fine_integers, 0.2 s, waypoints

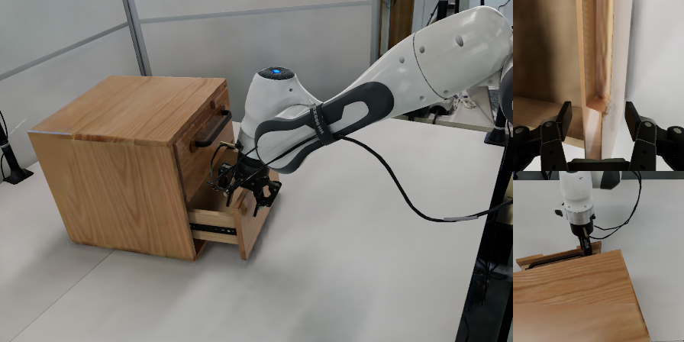R 690 77 124, 29 10 -95, -91 -28 -30, 62. Camera 128 733 765, 52 -67 -53, -82 -56 -9
69027,7660,12449,-23173,17074,-2573,6212

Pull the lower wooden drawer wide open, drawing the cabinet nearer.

68013,8140,11797,-23700,17640,-1872,5507
